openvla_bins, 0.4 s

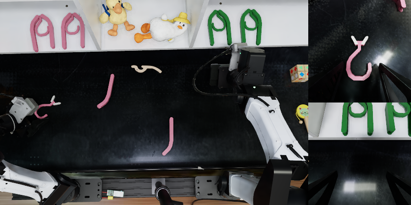R 237 -108 839, -3 -39 92, 100 -3 1, 92. L -392 35 890, 54 -26 80, 65 73 -20, 68. Camera 891, 1 -24 -97

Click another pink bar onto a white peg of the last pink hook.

99 164 128 116 128 128 255 128 128 128 128 128 128 189
